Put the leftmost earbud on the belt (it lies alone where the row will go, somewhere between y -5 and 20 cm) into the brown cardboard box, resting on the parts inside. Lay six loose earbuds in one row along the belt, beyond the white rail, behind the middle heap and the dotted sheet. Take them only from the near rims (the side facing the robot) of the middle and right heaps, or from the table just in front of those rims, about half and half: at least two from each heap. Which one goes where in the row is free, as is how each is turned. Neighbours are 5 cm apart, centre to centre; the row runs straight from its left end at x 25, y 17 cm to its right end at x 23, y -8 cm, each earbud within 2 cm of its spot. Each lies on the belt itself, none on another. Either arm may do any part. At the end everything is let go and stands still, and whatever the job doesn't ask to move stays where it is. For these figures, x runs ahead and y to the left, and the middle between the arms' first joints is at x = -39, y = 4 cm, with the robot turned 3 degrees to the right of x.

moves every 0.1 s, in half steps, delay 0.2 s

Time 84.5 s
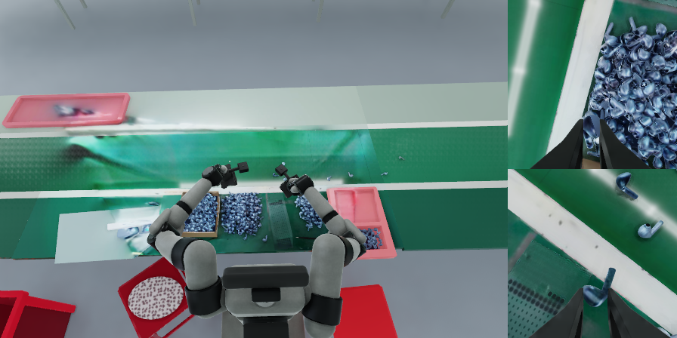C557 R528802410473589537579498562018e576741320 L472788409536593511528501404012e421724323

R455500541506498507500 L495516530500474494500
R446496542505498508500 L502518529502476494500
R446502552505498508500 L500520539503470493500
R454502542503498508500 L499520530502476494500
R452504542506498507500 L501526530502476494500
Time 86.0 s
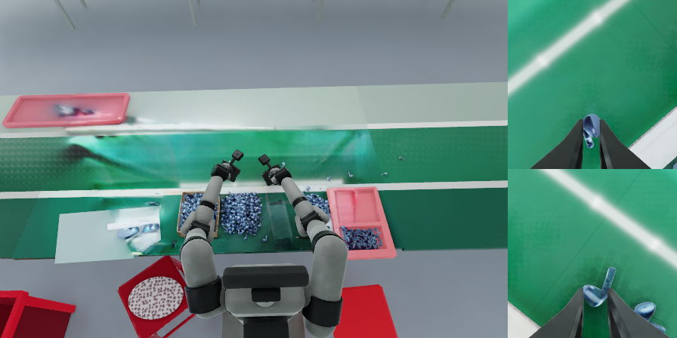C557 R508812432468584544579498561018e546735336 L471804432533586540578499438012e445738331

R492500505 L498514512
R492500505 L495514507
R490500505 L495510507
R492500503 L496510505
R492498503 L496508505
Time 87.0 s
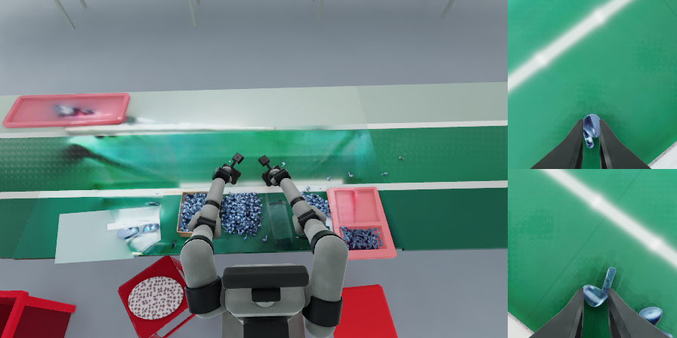C557 R508815433468584544579498561022e544734337 L471812434532585541579499439016e451736333

R492494503 L496498505
R493496502 L496498505
R495496502 L495500502
L496502500
hold
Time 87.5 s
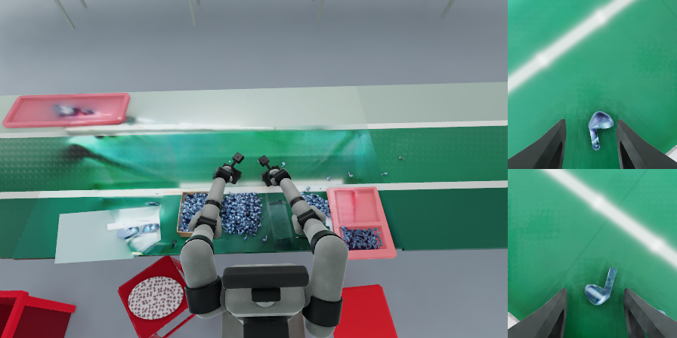C557 R508815433467583544579499562042e543734337 L471812434532585542580500440037e451736334

hold
hold
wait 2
R500494500 L500494500
R500488500 L500488500
R503484499 L502478501
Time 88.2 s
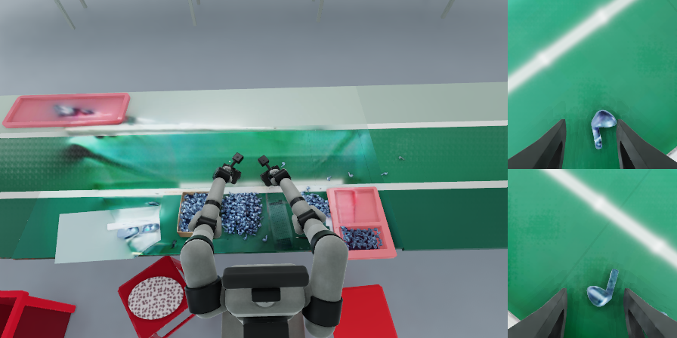C557 R507814433466583544579500562042e544734337 L471812434531585542580500440037e451736334

R506486496 L500478496
R511478493 L501470492
R514472490 L501470485
R524472477500500494500 L505472465498504499500
R535482460497498492500 L505472448496508500500
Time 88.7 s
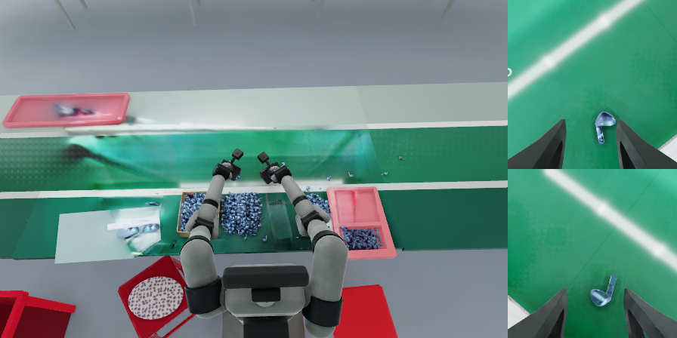C557 R506807433464582544578501562042e548735336 L471804435530585543580502440037e447737332

R548500441493494491495 L505488429493512502495
R557508438491492490495 L502498422493512502495
R554512441491492490493 L506504421493512502492
R550512440491490490500 L509508420490514503495
R546512434491488490500 L510506416490516503500
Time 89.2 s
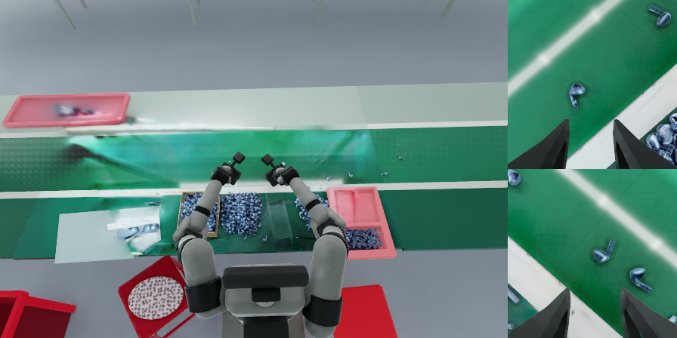C557 R513801424465584541575499567037e563737330 L472797423532586540575503434031e436741324

R550512431489486489500 L510504416492518503500
R538514450490492492500 L506508440493512502500
R537512452493492491500 L506510438493512502500
R539506442493488491500 L512506428492518503500
R546510430489484489500 L516506412490522505500
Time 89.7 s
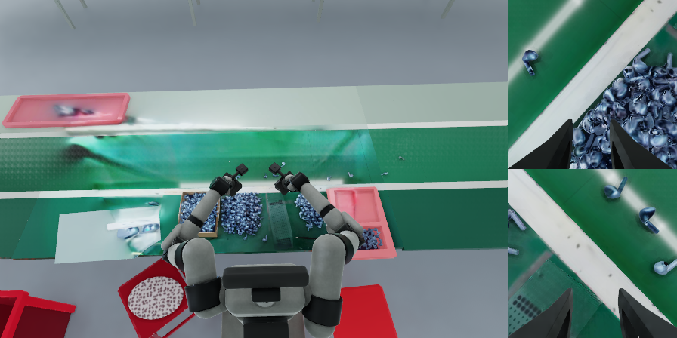C557 R523802411467588533568498573034e576735324 L474796407533589533567503426027e427742316

R544514452491492490500 L506510438492512503500
R539510453493492491500 L506508440494512504500
R536504443493490491500 L511508425492516503500
R545506432491488490500 L514506413492520505500
R540508455493492491500 L504508439492512503500
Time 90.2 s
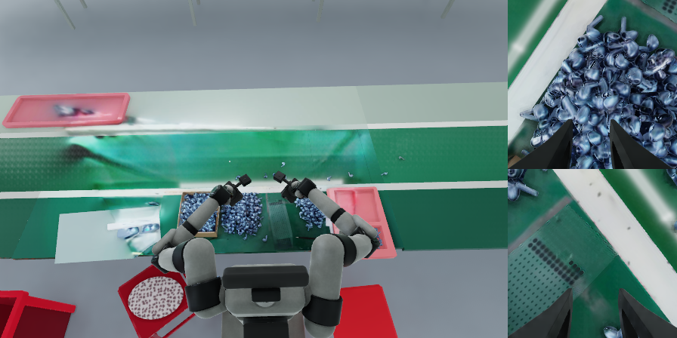C557 R530802399469592525559499580034e585730319 L477796393532591525557503418027e419740311

R537508454494494493500 L506508438493512502500
R536504445496492494500 L511506425492514503500
R546504434497490492500 L514506411493518506500
R536512450496494494500 L509508437494512504500
R534510451 L503510441495508502500
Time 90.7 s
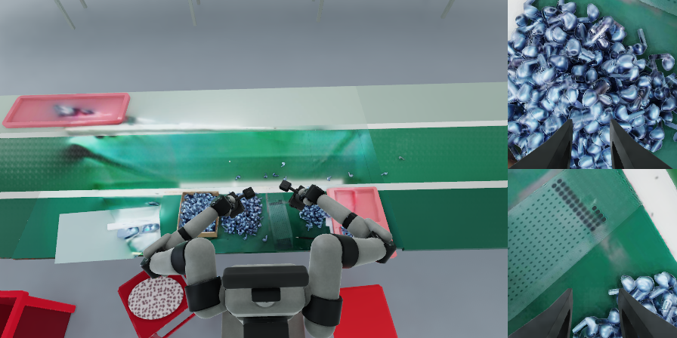C557 R539802387472594519553498585034e594723313 L479796377531593518545502411027e413736306

R535504447 L504510433497510503500
R544506440 L507510424496512505500e478474485
R542508458 L506512438494508504500e483474494
R529510468 L502514460497506501500
R523512474 L503514480
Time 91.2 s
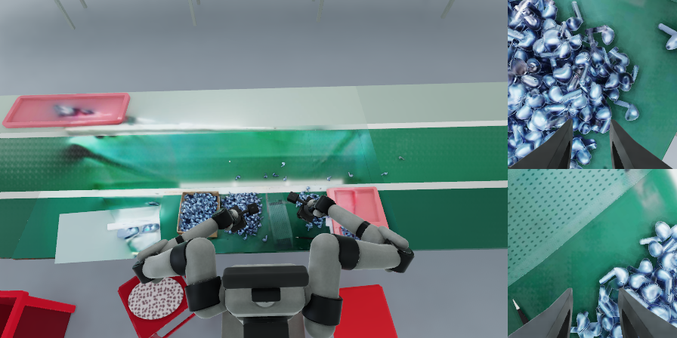C557 R547803374473595516551500586034e602717305 L481800360529595512537500407027e409734301

R521514472 L504522474
R522514476 L508524469
R514512480 L505520474e497492501
R510510485 L506514479e496488505
R509508486 L500512483
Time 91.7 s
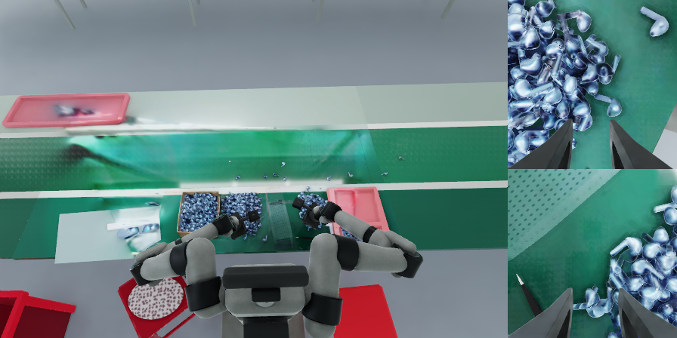C557 R552805368473595516551499586034e604713301 L481803356528595513536502407027e408733300

R509508488 L498508493497502501500
R507508488 L500510489
R508508486 L500508487
R506508485 L504510484
R504508489 L505508487
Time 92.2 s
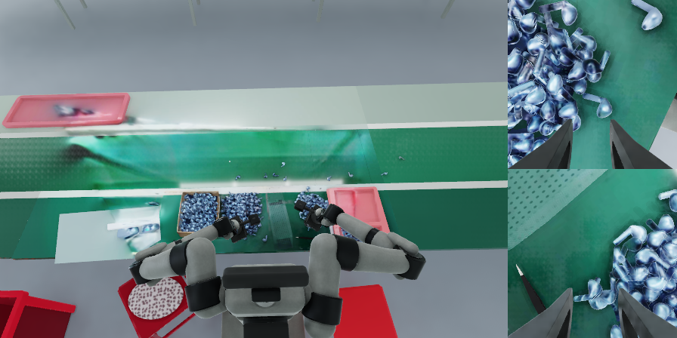C557 R554806367473595517551499586034e605712299 L481806354528595511535501406027e408731300

R501506492 L502506488e499490504
R500504494 L502504490e498490506
R500504494 L500500494
R500504494
R500504494 L500500496
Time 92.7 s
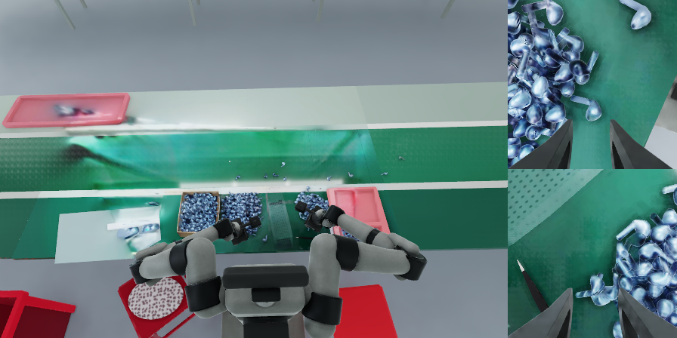C557 R554806366473595517551499586034e606711299 L482807352528595511534500406027e408731300

R500504496 L500502496
L501500496
hold
hold
hold
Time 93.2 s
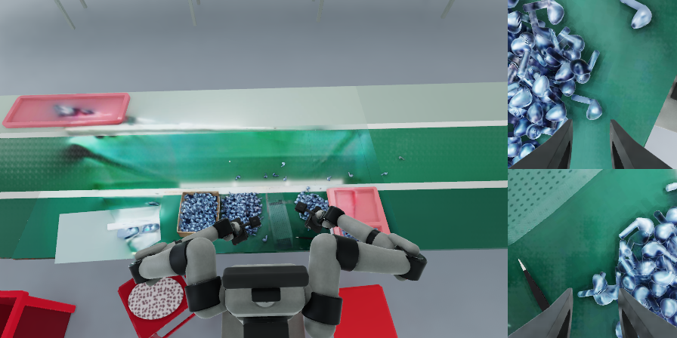C557 R554807365474595517551499586034e606711298 L482807352528595510534500406027e408731300

R500514500 L501516498
R497524501 L501526498
R500530500 L499530497
R500526500 L504524495
R501516503 L505520493
R501512503 L503516497
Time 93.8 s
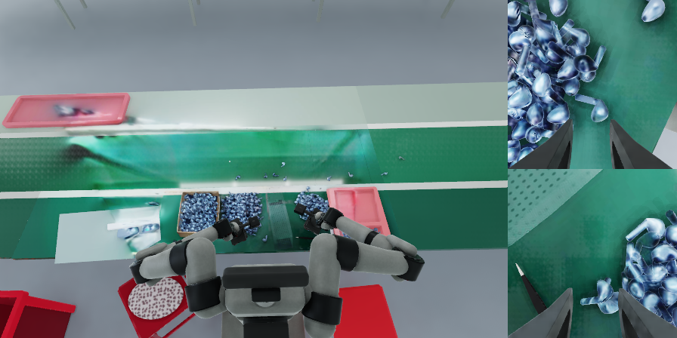C557 R554811364473595516551500586034e605714299 L481810352528595510535500406027e408731300

R505512504 L505516498e504500506
R506514502 L503516497e504498506
R504514501 L503512499
R501512503 L502508505
R501512503 L503508503
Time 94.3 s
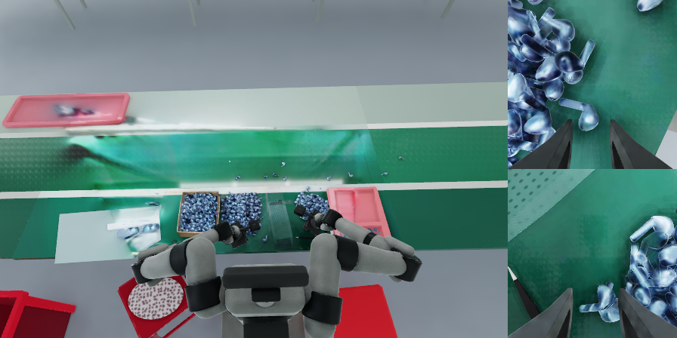C557 R554813364473595516551500586034e604716299 L481815350528596509534499406027e409732300

R503508503501500498495 L504506501502500501495
R504504501501500498495 L503504503502500501495
R504502501501500498492 L503504503502500501492
R504502501501500498492 L502502501500500500492
R504502501501500498492 L502502501500500500492
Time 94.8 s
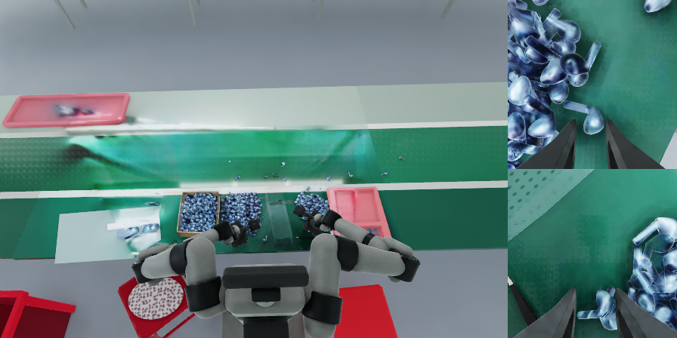C557 R553815364473595517551499586028e604718299 L481816351528595510535500406021e409732301

R506502502501500498492 L501502496500500500494
R504502501501500498492 L501502498500500500495
R504502501498500499493 L503502499500500500495
R502502501498500499495 L502500501500500500495
R502500501500500500495 L500502500500500500506
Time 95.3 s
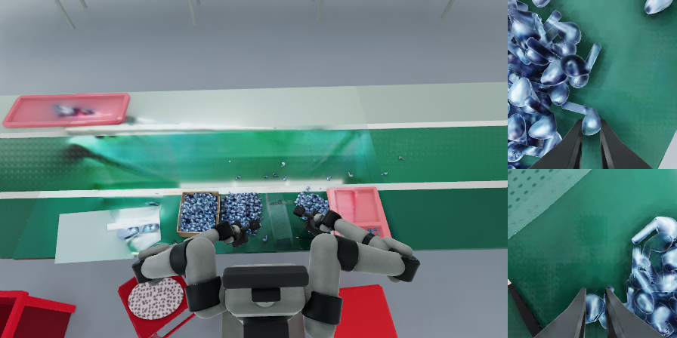C557 R554815365473595517551499586014e604718299 L481816351528595510535500406013e409732301

R503500499500500500495
R503500499500500500506
hold
hold
hold
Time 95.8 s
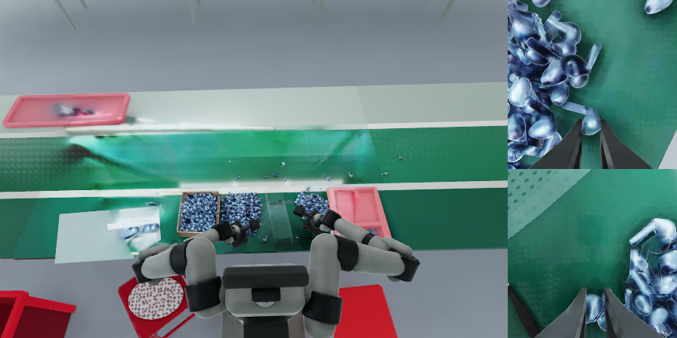C557 R554815365474595517551499586013e604718299 L481816351528595510535500406013e409732301

R498484499 L501484498
R498466499 L500466500
R485442518 L499436515
R471428538 L490420533
R457444558 L483430556
R443468562 L481450561
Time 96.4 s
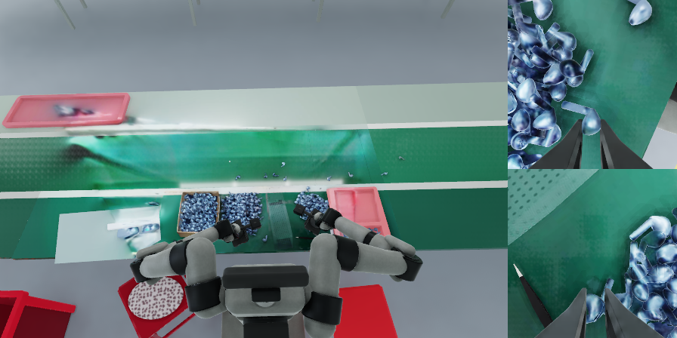C557 R553810365475596516551499586013e604716300 L482809352529595509534499406013e408730302

R441486561 L477464560500498500500e498460529
R464490540 L486472542e499468521
R462488545504504506500 L490476550503496497500
R459494553505508508500 L489480558502492494500
R446494563507508509500 L480482569501488496500
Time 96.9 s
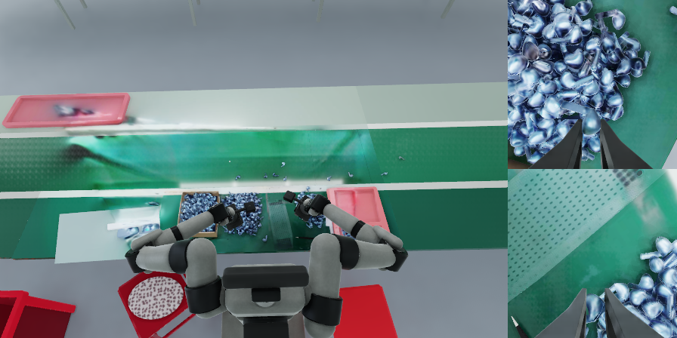C557 R542804377473595517552499586013e598722307 L477799365528595511536500407013e407722307

R458492542504504506500 L491482548503492497500
R462490545506506507500 L493486547502492494500
R463490559510510508500 L490490556502488494500
R451492567511510511500 L482490570502484494500
R460492543507506509500 L493488547502490494500
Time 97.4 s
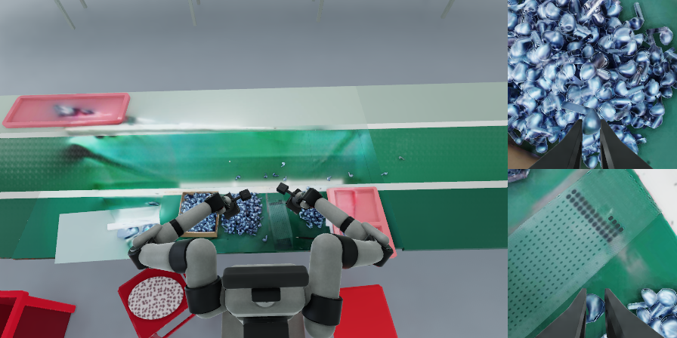C557 R533804388468592522557500582013e591729313 L473796378530594515544500410013e409722310

R462492543510508508500 L494492545502490494500
R457492557513510511500 L489496558503484493500
R444492564514512514500 L484498571503480493500
R458492542509508510500 L493494547504488495500
R460492545509508510500 L497500542502490494500
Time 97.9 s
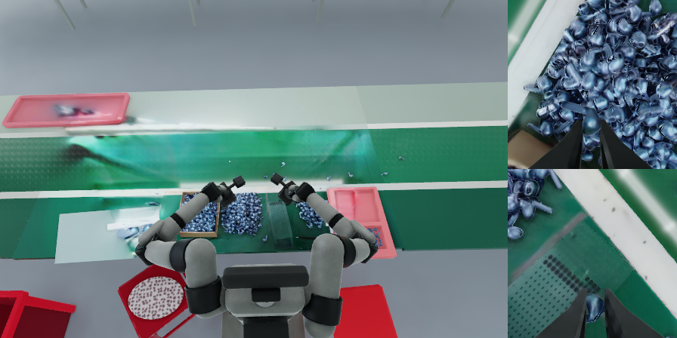C557 R523804401463588531564499577013e583736317 L467795394530593522556501417013e413725314

R457492557511510511500 L491502558505486493500
R450492564515512512500 L483504573505482493500
R456488543511506511500 L492498548504488495500
R460492543510508508500 L496502545504490495500
R460492555512510509500 L490506560506486496500
